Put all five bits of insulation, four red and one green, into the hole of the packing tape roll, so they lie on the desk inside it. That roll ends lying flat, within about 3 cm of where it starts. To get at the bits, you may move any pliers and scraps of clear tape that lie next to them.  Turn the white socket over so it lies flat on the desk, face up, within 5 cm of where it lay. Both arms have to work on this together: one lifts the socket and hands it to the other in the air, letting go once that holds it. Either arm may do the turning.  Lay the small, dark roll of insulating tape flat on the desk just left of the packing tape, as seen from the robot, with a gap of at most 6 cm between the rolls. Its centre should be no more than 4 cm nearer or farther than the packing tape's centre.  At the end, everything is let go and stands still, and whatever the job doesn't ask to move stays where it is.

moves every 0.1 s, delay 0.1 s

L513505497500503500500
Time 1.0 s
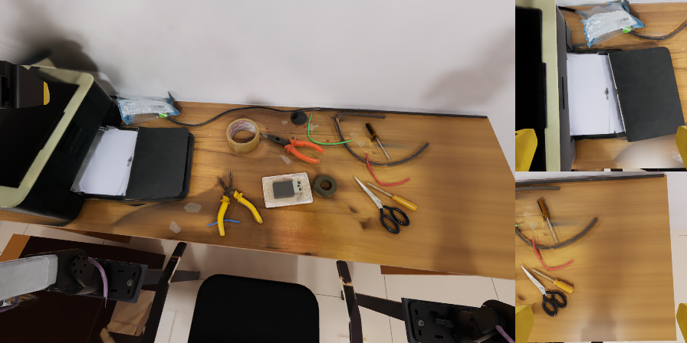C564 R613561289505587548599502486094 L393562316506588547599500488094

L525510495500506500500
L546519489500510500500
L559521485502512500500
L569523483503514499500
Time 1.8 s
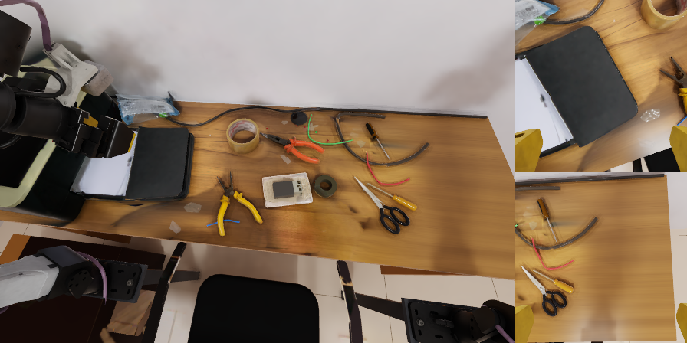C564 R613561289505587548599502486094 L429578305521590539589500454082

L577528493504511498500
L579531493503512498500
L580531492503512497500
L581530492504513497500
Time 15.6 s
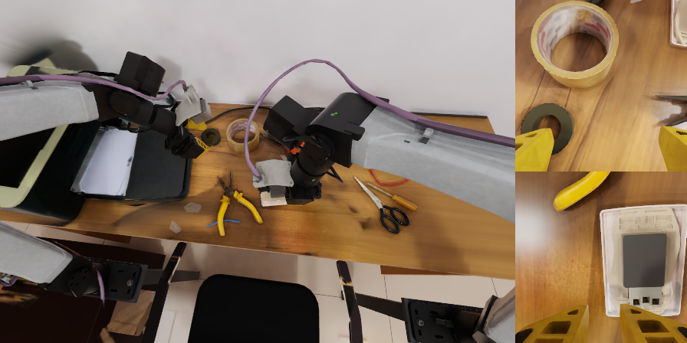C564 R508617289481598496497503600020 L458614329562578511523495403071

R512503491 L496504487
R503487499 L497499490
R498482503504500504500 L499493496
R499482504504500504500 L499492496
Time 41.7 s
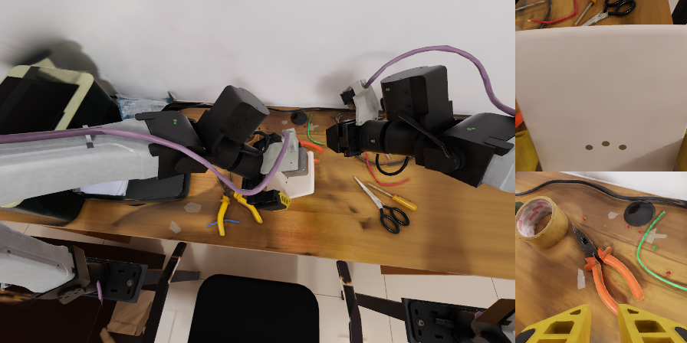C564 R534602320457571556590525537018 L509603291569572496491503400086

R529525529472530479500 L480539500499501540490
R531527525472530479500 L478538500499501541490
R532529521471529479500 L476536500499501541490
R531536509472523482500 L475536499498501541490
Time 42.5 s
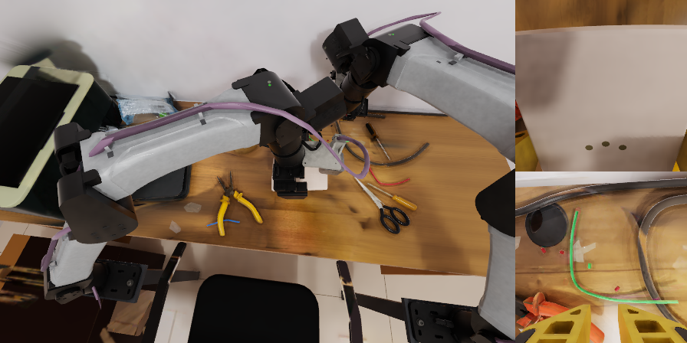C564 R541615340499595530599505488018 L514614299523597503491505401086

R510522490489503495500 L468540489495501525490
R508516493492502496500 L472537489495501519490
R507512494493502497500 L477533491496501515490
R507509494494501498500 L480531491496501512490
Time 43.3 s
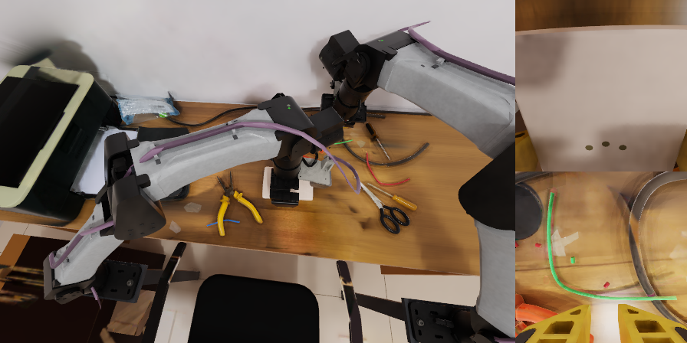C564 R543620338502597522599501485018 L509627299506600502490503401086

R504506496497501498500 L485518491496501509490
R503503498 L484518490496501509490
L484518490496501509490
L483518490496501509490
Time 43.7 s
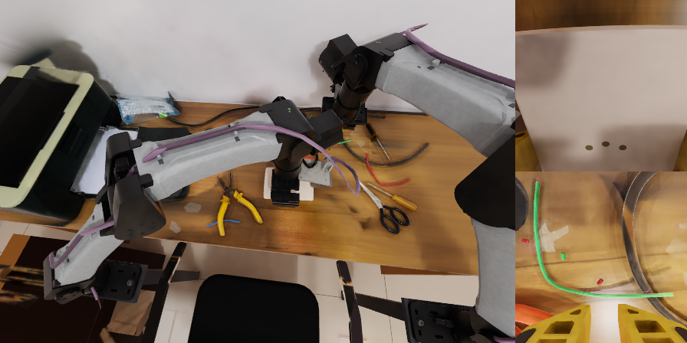C564 R544622337504598519599499485018 L510629299506600503490503401086

L483515490496501509490
L483513490496501509490
L484511490496501509490
L483511490496501509490
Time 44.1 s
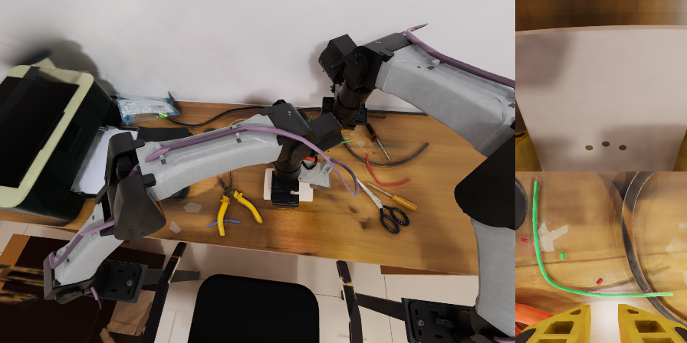C564 R544622337504598519599499484018 L509631299506600502490503401086

L483510490496501509490
L484510490496501509490
L486509492497501507490
L490507495498501505490
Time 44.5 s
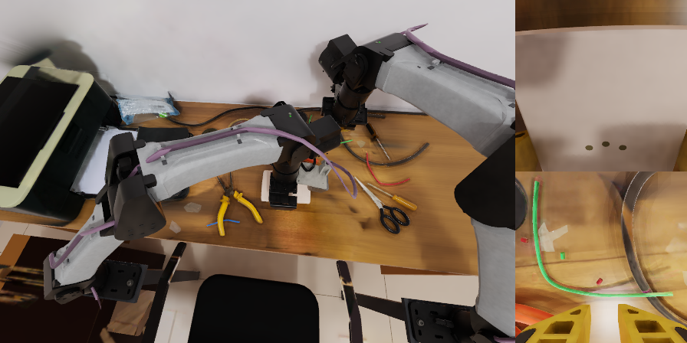C564 R544622337504598519599499484018 L507632298502600501490501401086

L494507497498501504490
L498502500
L499502500
hold
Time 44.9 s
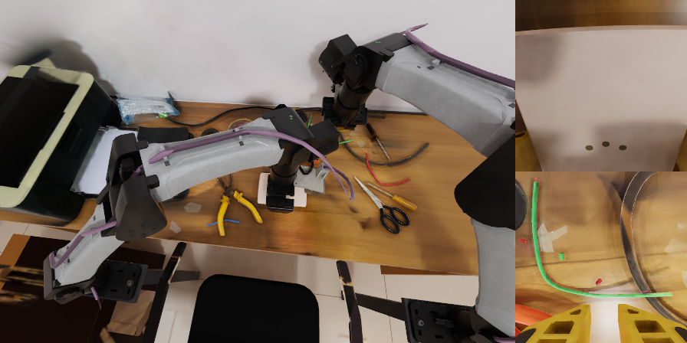C564 R544622337504598519599499484018 L505633296499600499489499401086

hold
hold
hold
hold
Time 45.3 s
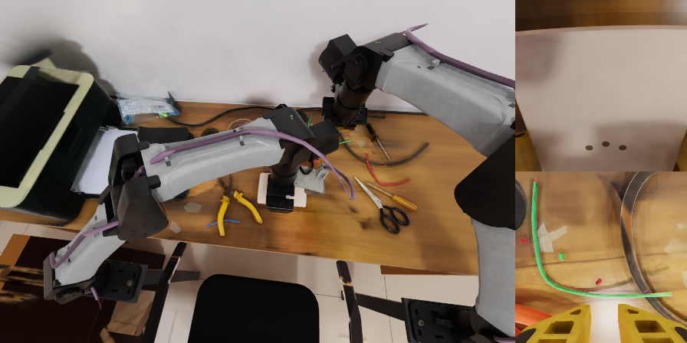C564 R544622337504598519599499484018 L505633296498600499489499401086

hold
hold
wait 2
R497504502502495501500 L501501500500500499514
R495508505504490502500 L500501500500500499509
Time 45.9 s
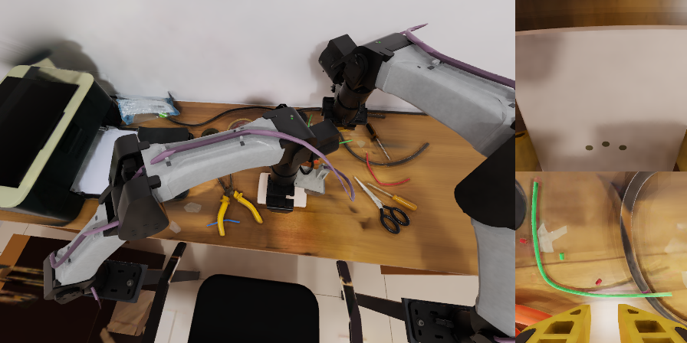C564 R544622337504598519599499484018 L505633296498600499489499401086

R494513505505488502500 L502489501502500497508
R494512504505488502500 L504474502503500494500
R493505505505490503500 L506458503505499490500
R493500505505492504500 L506445504506499487500
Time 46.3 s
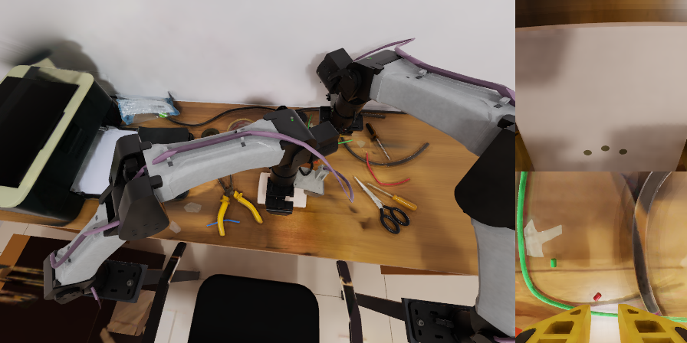C564 R544629337504598520600498492018 L505634296497600499488498401094

R493498503503493504500 L496437500506497485500
R495499500502495503500 L488434498506494484500
R496498499501496503500 L466440490504489485500
R497500498500496502500 L452447487503484485500
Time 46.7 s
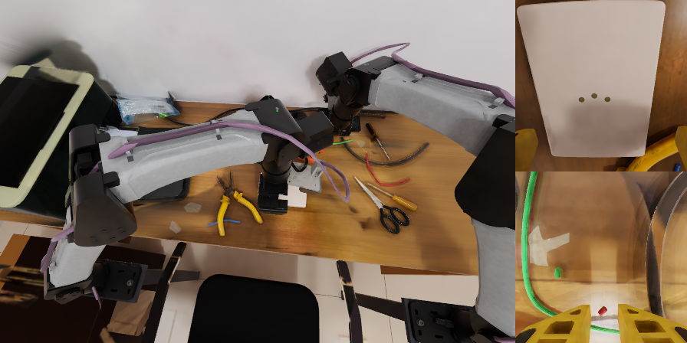C564 R543631339502597522600499496018 L501623294503600501489502401094

R497500497499497502500 L439453486502480485500
R498502496499497501500 L439454488502478484500
R498503496499497501500 L442457489503477483500
R498505496498497501500 L444460487502478484500
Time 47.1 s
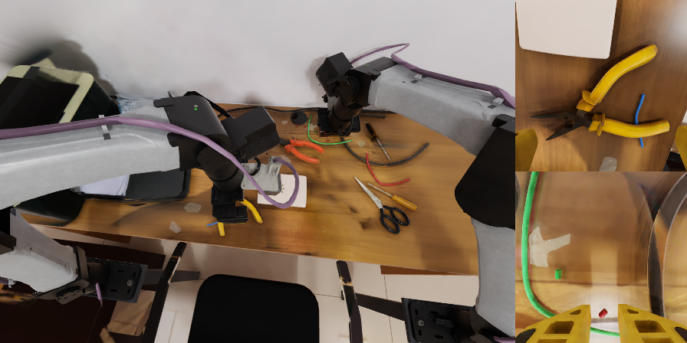C564 R543631339501597522600499497017 L478613287509600502506501400094

R498505495498498501500 L453467489502481486500
R498505495498498501500 L462472491501484488500
R498505495 L474478494501487490500
R498505495498498501500 L479483494500490492500
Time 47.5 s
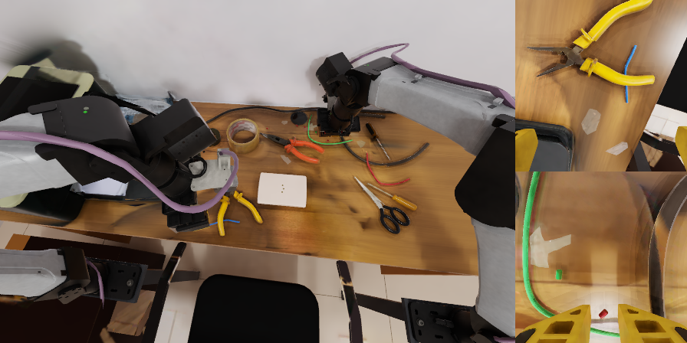C564 R543631339501597523600499497017 L461605283517598505522501402094

R498505495498498501500 L483486495500492493500
R498505495498498501500 L484487495500493494500
R498505495 L489488496501494495500
R499503497 L493488497501495495500
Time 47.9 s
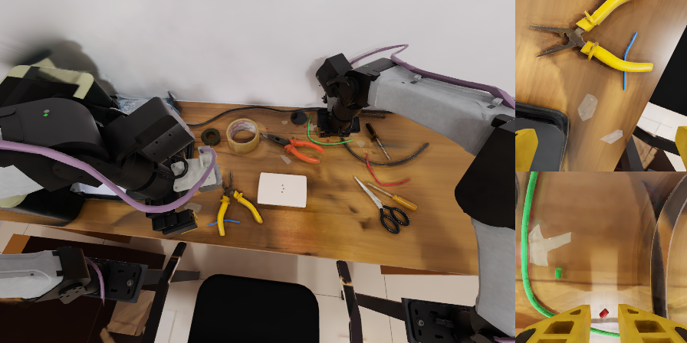C564 R543632338501598522600499498017 L456604282520598505528500404094

R499501499 L496490499501496495500
L497491499501497496500
L497491499501497496500
L497490499502497496500
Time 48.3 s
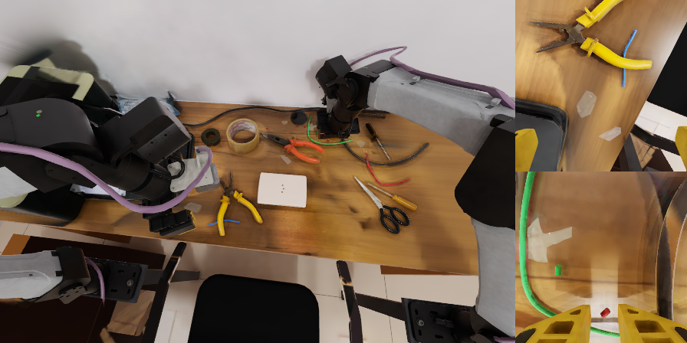C564 R543633338500598521600500499017 L455603282520598505529499404094

L498491500502497496500
L499494500501498497500
hold
hold
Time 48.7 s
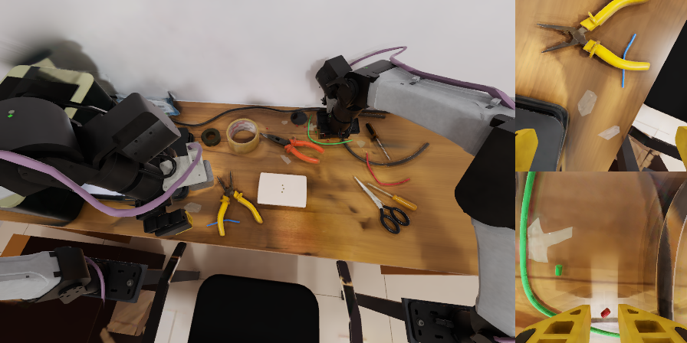C564 R543633338500598521600500499017 L455601281523597507531499405094

hold
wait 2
R500504499
R500510498498500499500
R501511498
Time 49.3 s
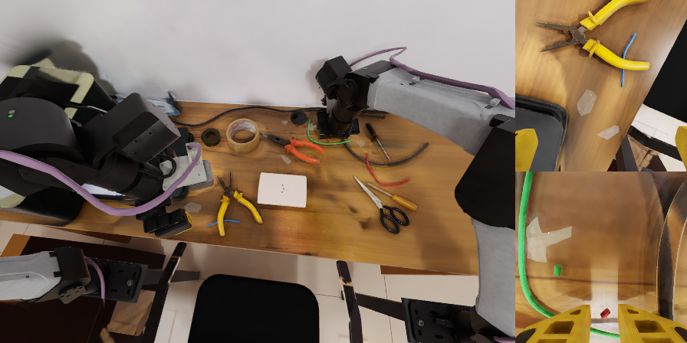C564 R543634337500598520600500499017 L454601281523597507532499405094

R500511499498500499500
R500513498497500499500
R501515498497500498500
R501515498497500498500
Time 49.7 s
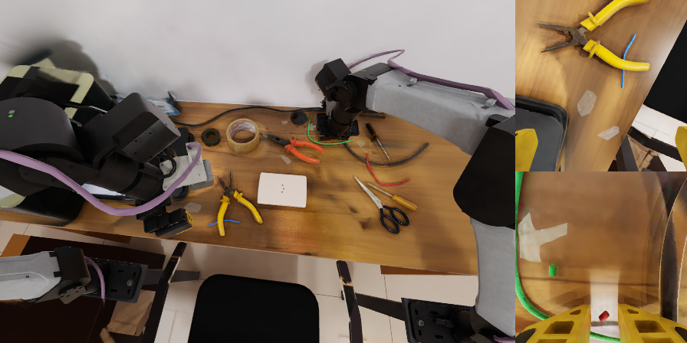C564 R543635337501598520600500499017 L455601281524597507532499405094

R501515498497500498500
R501515498497500498500
R501514498497500498500
R500511499498500499482
R500507499498500499482
